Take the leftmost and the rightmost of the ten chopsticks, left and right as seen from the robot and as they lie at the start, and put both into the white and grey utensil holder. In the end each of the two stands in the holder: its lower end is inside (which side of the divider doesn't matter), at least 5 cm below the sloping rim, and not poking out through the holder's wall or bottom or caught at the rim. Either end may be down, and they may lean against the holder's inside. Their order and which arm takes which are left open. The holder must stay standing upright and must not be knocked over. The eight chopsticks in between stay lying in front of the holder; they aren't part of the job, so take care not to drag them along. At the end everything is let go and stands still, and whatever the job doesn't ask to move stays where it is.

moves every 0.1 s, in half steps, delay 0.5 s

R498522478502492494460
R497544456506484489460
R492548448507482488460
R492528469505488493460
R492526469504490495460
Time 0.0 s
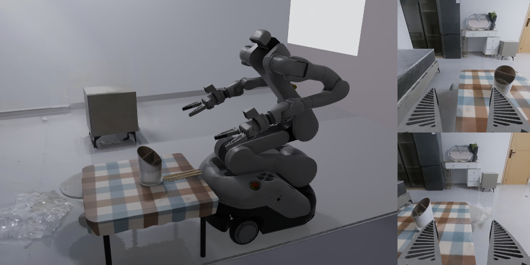C520 R478655763413536467466502594119e638607799 L524654639412534467465499594119e679603695

R497544456508488490476
R499552446509484488491
R495528468505490493500
R497530467505494493500
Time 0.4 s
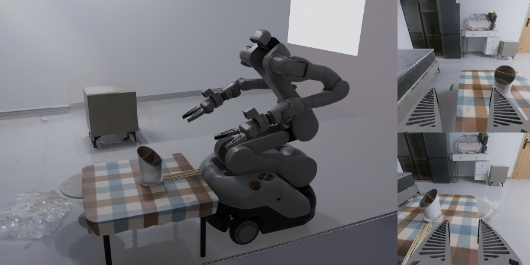C520 R478663755419544461457502590053e633615802 L524654639412534467465499594119e679603695

R504546455508492490500
R503552452510490489500
R498530471507494494500
R497530473507498494500
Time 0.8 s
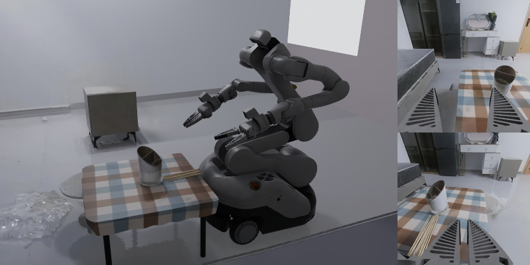C520 R478672747426551456450501586016e625625805 L524654639412534467465499594119e679603695

R506548462508498490500
R506554455509496488500
R499532474507498494500
R500530477507500494500
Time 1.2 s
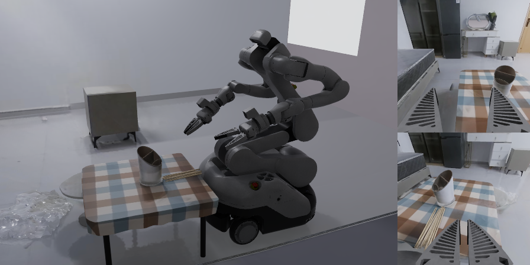C520 R479680738432558455445501584016e617633804 L524654639412534467465499594119e679603695

R511546464508500490500
R511552457509502488500
R503530475505502493500
R505530476505504493500
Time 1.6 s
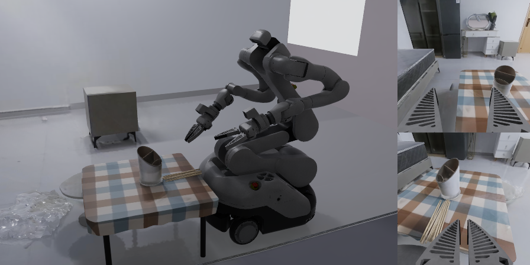C520 R481689730437564456444501583016e610639801 L524654639412534467465499594119e679603695

R514548467508506490500
R517550459509506488500
R507532475505506493500
R508524479502506494500
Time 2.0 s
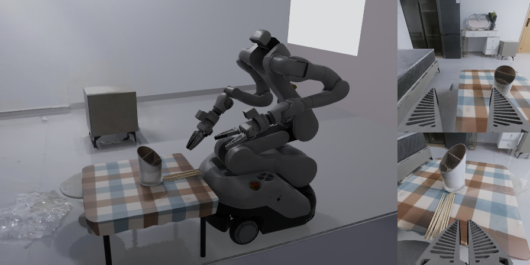C520 R484698723442571459444502583016e606643794 L524654639412534467465499594119e679603695

R511526481505506493500
R509524480505506493500
R508520484502506494500
R507516488
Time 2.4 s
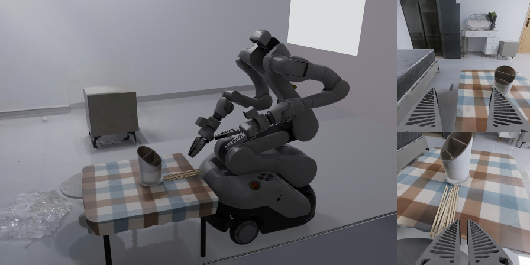C520 R487706718445576465447501585016e604645786 L524654639412534467465499594119e679603695

R506512489503502497500
R503510492
R503508492501502498500
R502508494
